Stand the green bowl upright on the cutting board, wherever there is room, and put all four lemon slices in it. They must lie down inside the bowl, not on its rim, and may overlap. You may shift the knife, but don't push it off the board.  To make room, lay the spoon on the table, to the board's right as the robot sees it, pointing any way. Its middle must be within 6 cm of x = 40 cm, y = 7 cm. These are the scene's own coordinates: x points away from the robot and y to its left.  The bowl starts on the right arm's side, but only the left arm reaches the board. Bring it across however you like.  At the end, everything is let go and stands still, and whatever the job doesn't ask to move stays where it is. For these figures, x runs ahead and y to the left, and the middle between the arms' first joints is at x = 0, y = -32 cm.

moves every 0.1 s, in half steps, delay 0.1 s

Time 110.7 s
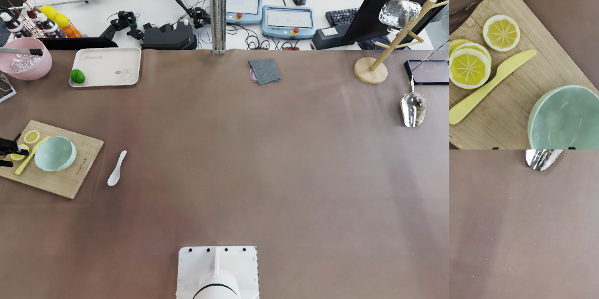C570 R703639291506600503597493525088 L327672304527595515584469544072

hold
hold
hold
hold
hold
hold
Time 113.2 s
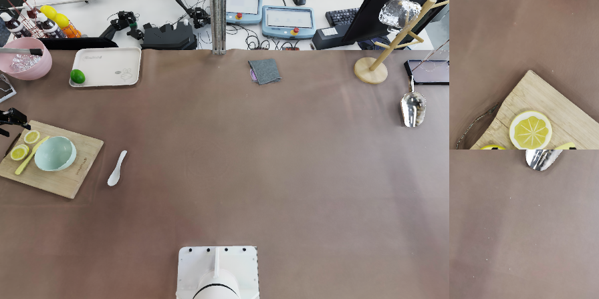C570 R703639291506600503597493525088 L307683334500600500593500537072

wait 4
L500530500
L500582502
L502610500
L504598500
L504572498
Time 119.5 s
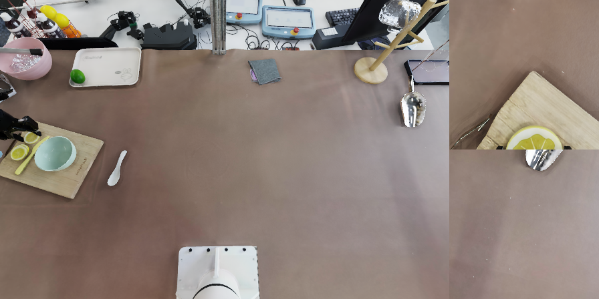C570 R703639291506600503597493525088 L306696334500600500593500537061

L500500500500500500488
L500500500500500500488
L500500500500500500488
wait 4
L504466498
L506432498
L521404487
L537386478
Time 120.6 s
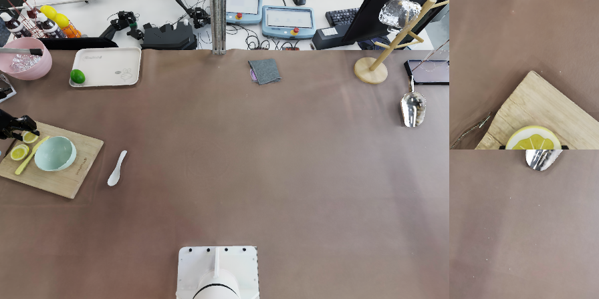C570 R703639291506600503597493525088 L307693334500600500593500537058

L555384467
L566384459
L554412465
L539440476
L521466485
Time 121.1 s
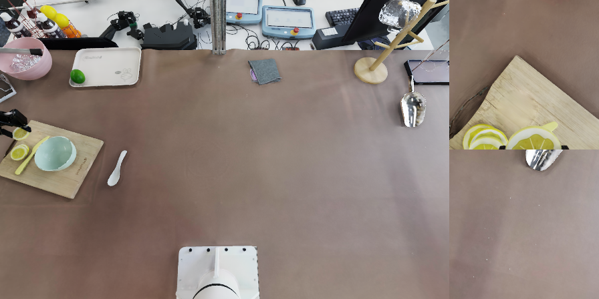C570 R703639291506600503597493525088 L314677330500600500593500537058

L512484493
L506492496
L502496498
hold
hold
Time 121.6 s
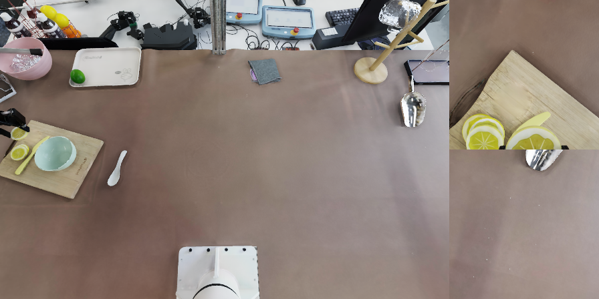C570 R703639291506600503597493525088 L316674329500600500593500537058

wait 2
L535510482
L611528441500500502490
L687538393
L672534402
L666528398
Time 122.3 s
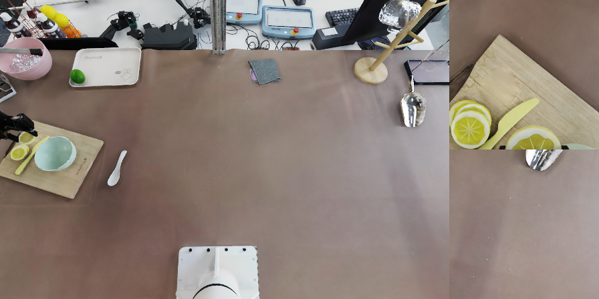C570 R703639291506600503597493525088 L327676323500600500593500537058

L613516429
L574510453
L541506472
L521504487
L510502494
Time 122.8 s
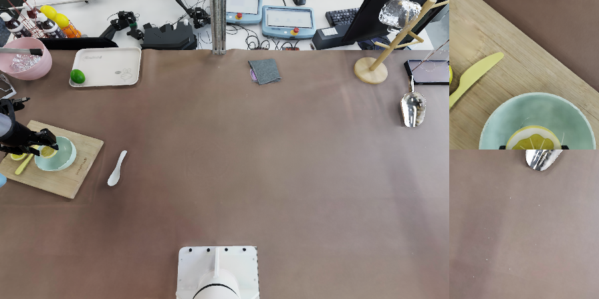C570 R703639291506600503597493525088 L343679313499600500593501537058

L506502496
hold
hold
hold
hold
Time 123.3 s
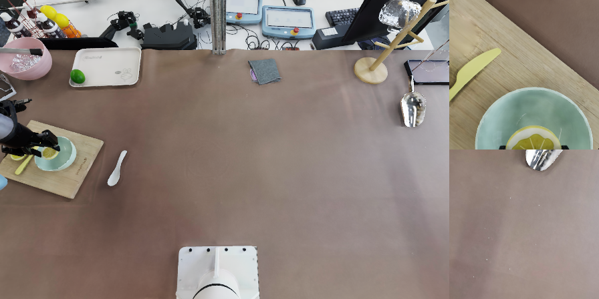C570 R703639291506600503597493525088 L344679312499600500593501537058

hold
L498512502
L498524502
L498536502
L500544502
L500538502
L500540500
L500542500
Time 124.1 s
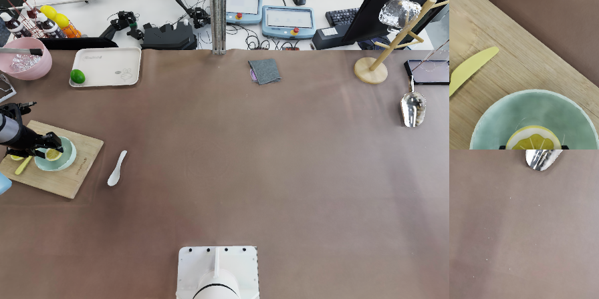C570 R703639291506600503597493525088 L344683313499600500593501537058

L500546500
L500548500
L500540500
L500530500500500498514
L500518500500500498508
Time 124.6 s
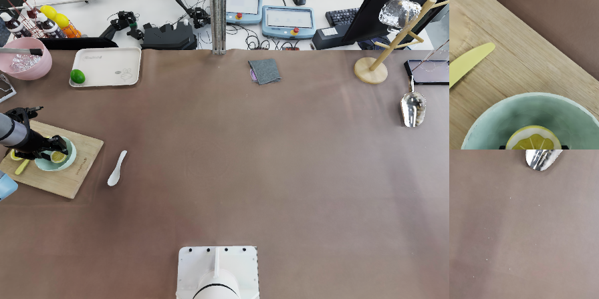C570 R703639291506600503597493525088 L344690312499600500593500537058

L500510502500500498508
L500506500500500500508
L500504500500500500506
hold
hold
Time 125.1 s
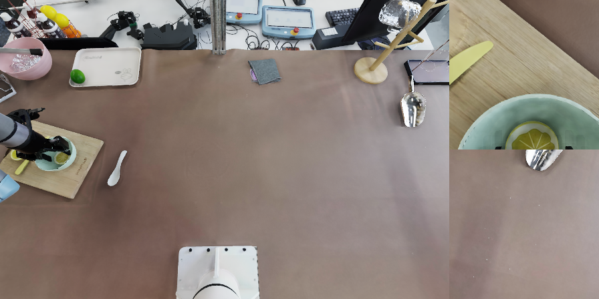C570 R703639291506600503597493525088 L344692312500600500593500537066

hold
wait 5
L496460500500500500513
L492422502500500500513
L470390505500500500513
L448374508500500500513
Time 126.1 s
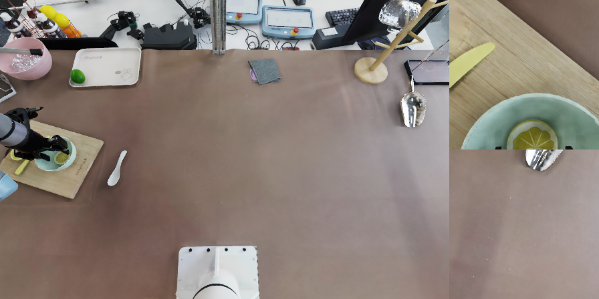C570 R703639291506600503597493525088 L344688313500600500593500537069

L452400508500500500506
L462430506
L478460503
L488478503
L494490500
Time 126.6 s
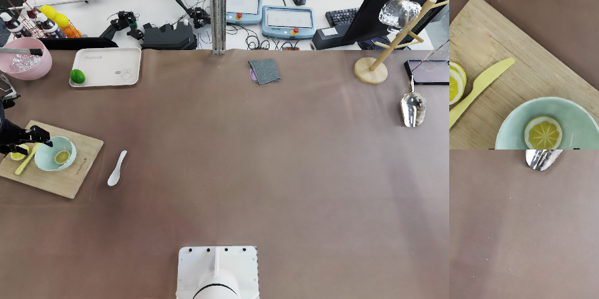C570 R703639291506600503597493525088 L338675314500600500593500537079

L498494500
hold
hold
hold
L502504500
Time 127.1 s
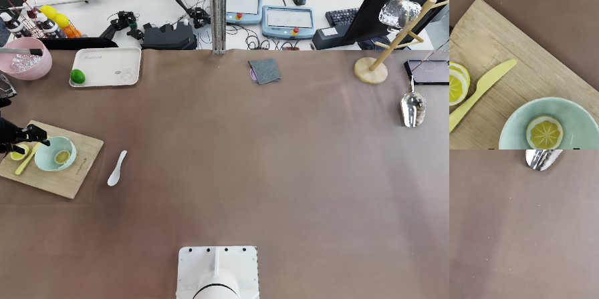C570 R703639291506600503597493525088 L338674314500600500593500537079

L502504500
L502504500
hold
hold
hold
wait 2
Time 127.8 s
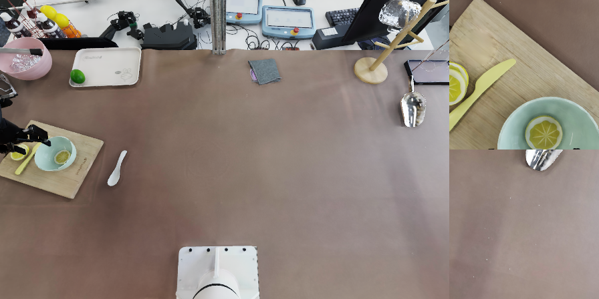C570 R703639291506600503597493525088 L338674314500600500593500537079

hold
L474506507500490500500
L415520524500464500500
L338538541500432500500
L268550547500404500500
L299542537500418500500
L289538528500414500500
L327528516500428498500
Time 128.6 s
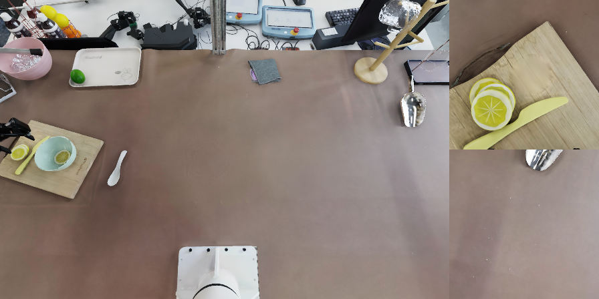C570 R703639291506600503597493525088 L315680319499600500576501565079

L374520508500448498500
L418512504500466498500
L456506502502482500500
L478502501502490500500
L490500500
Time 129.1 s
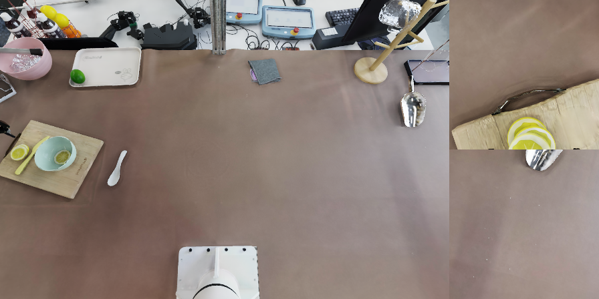C570 R703639291506600503597493525088 L297683320500600500557500582079

L494498500
hold
hold
hold
hold
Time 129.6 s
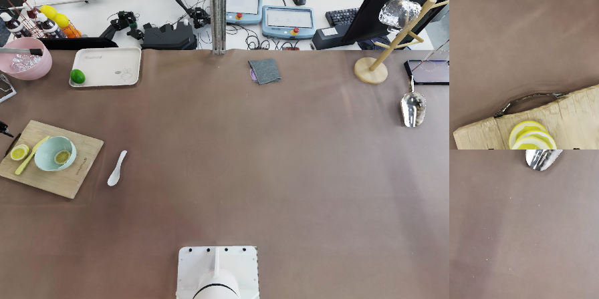C570 R703639291506600503597493525088 L296683320500600500556500583079

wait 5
L502512500
L502524500
L502536500
L500546500
L500544500
L498546500
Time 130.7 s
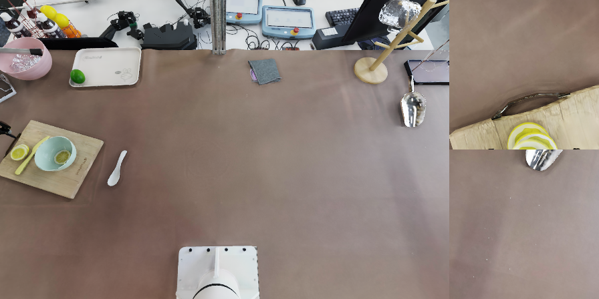C570 R703639291506600503597493525088 L297686320500600500556500583079

L498546498
L498548498
L498550498
L500546498
L500536498
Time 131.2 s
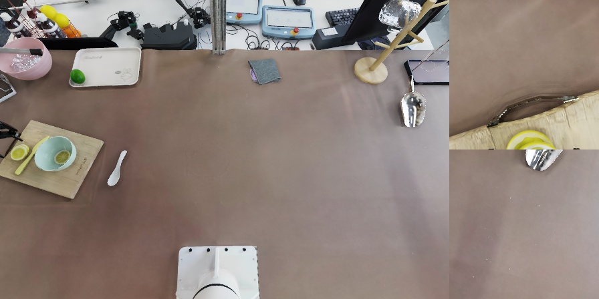C570 R703639291506600503597493525088 L297693320500600500556500583079

L500524500
L498514500
L498508500
L498504498498500500467
L498504498498500500467
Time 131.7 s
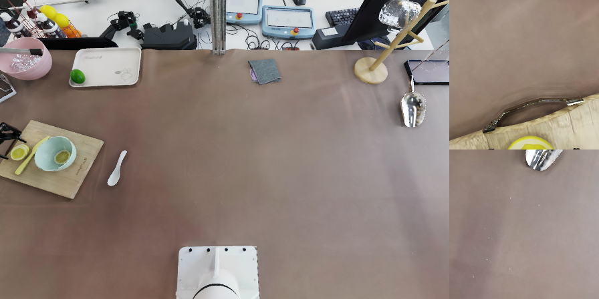C570 R703639291506600503597493525088 L297696320500600500556500583079

L500502498498500500467
hold
L500502500500500500477
L500500500500500500490
L500500500500500500490
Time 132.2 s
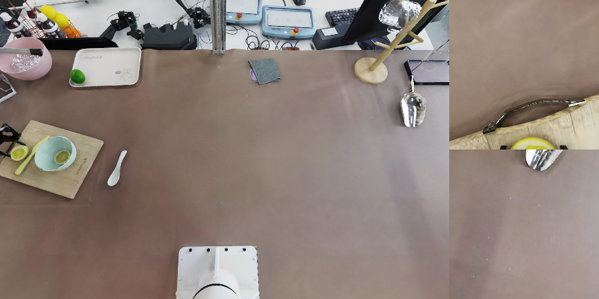C570 R703639291506600503597493525088 L297696320500600500556500583056

L500500500500500500490
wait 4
L502466498
L506430498
L524402497
L542384496
L562380493
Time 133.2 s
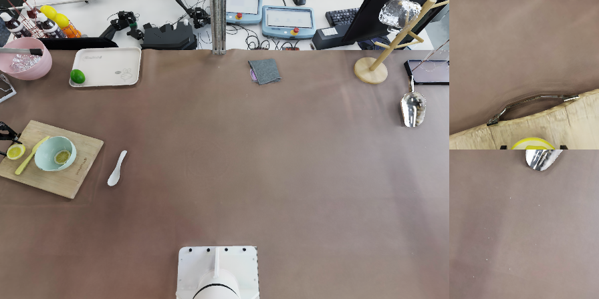C570 R703639291506600503597493525088 L297690320500600499556501583056

L578382490
L564410491
L546438494
L526462495
L514480497
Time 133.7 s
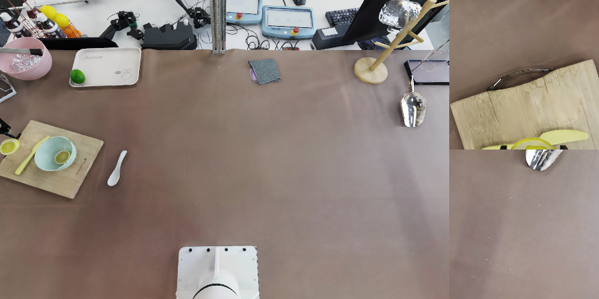C570 R703639291506600503597493525088 L307676319500600499556501583056

L506490500
hold
L496502502
L494506502
L494506500
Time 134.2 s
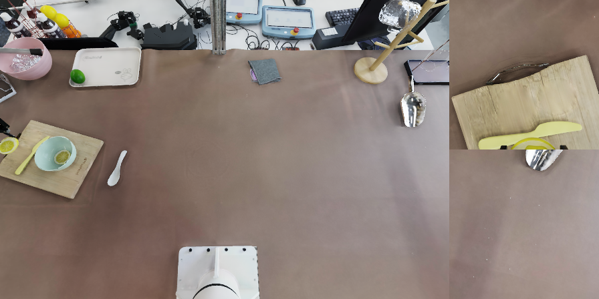C570 R703639291506600503597493525088 L308673319500600500556500583056

L494506500
L496504500
hold
hold
hold
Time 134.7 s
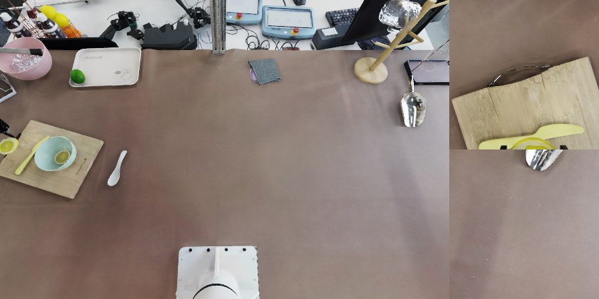C570 R703639291506600503597493525088 L307674319500600500556500583056

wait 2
L544506498
L638522490
L733534473
L715532474
L711528466
L645518471
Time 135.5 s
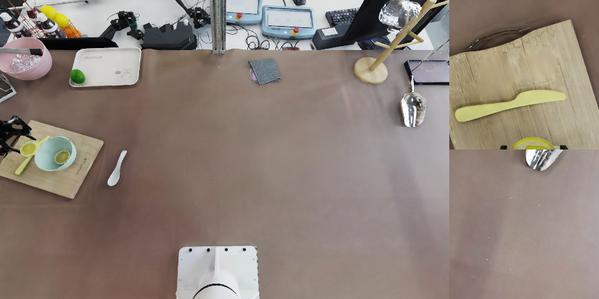C570 R703639291506600503597493525088 L327677317500600500556501583056

L593512480
L553506488
L528502493
L514502497
L508500498
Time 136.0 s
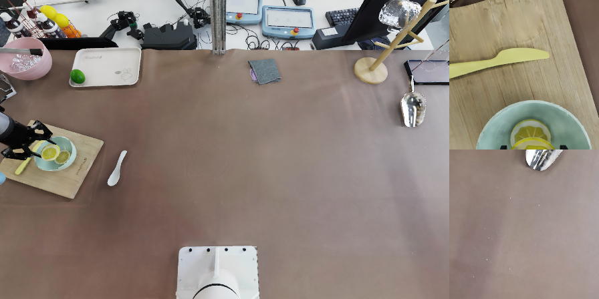C570 R703639291506600503597493525088 L342679314500600500556500583056

hold
hold
hold
hold
hold
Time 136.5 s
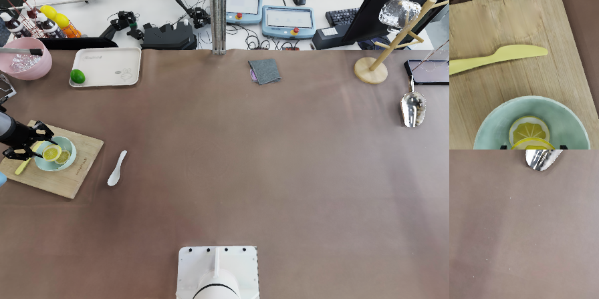C570 R703639291506600503597493525088 L343679314500600500556500583056

hold
L498512500
L498524500
L498536500
L498546500
L500548500
L500550500
L500552500
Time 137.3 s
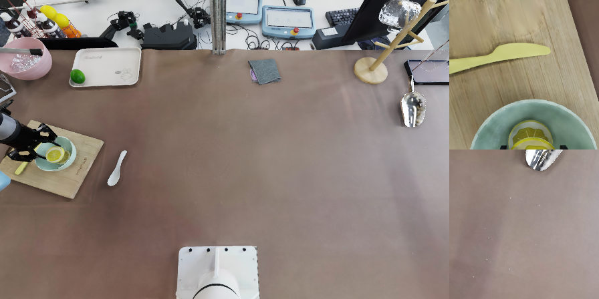C570 R703639291506600503597493525088 L342684314500600500556500583056

L500550500
L500538500500500500514
L500526500500500500510
L500516500500500500510
L500508500500500500510
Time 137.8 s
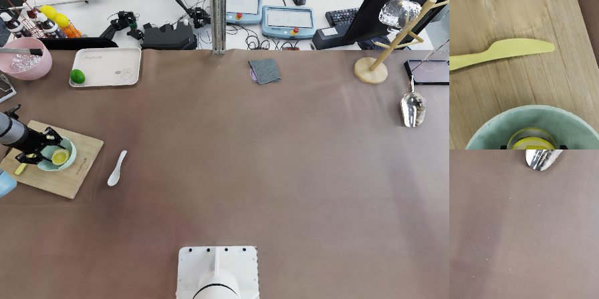C570 R703639291506600503597493525088 L342690314500600500556500583058

L500504502500500500508
hold
hold
hold
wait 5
L500452500
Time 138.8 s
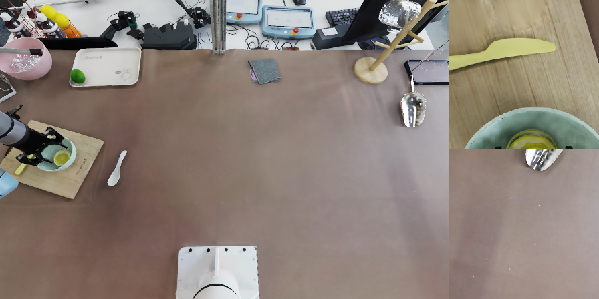C570 R703639291506600503597493525088 L342691314500600500556500583066

L500406500
L500364498500500500522
L500334498500500500522
L500320498500500500522
L500358496500500500522
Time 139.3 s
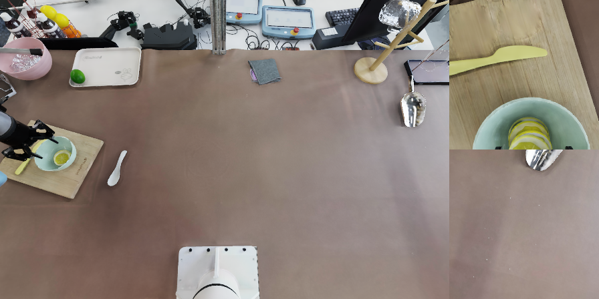C570 R703639291506600503597493525088 L342676314500600500556500583070

L498356496500500500513
L498398496
L498430498
L500460498
L500480498
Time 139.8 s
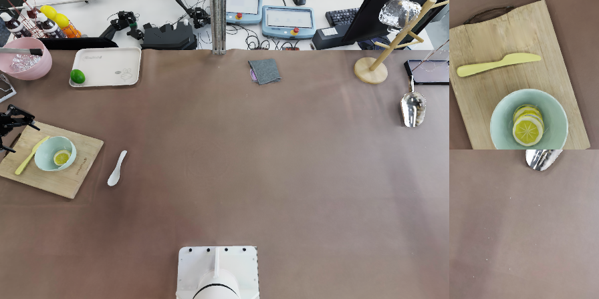C570 R703639291506600503597493525088 L342657314500600500556500583088

L500492500
hold
hold
hold
hold
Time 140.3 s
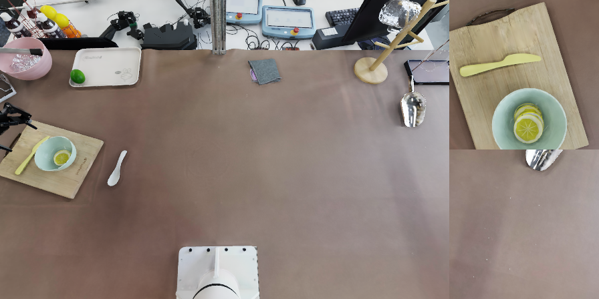C570 R703639291506600503597493525088 L342655314500600500556500583088

hold
hold
hold
hold
hold
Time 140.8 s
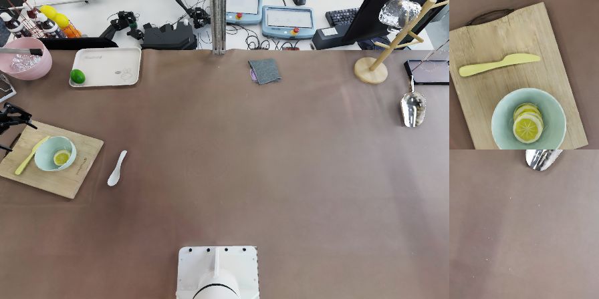C570 R703639291506600503597493525088 L342655314500600500556500583088

hold
hold
hold
hold
hold
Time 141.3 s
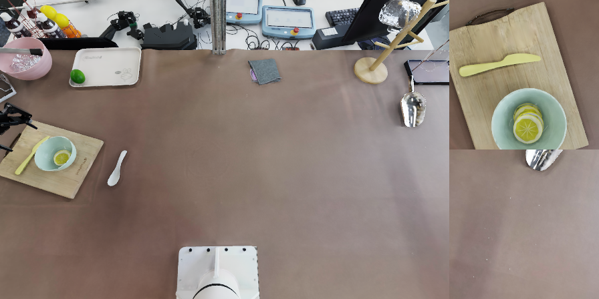C570 R703639291506600503597493525088 L342656314500600500556500583088

done
